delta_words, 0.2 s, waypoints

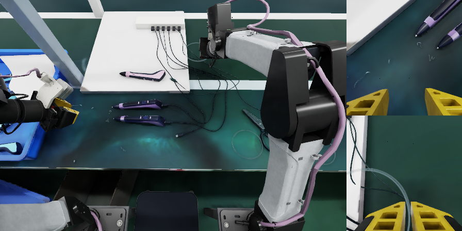R 141 471 521, 4 72 69, 100 0 -5, 5. L -318 461 252, 40 80 46, 75 0 -66, 36. Camera 563, 0 89 45, 100 0 0

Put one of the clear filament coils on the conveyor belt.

R right 36 down 3 away 20 tipnear 1 cw 2 tipright 1 close 5 L right 49 up 7 away 1 tipaway 1 cw 14 tipright 2 open 1
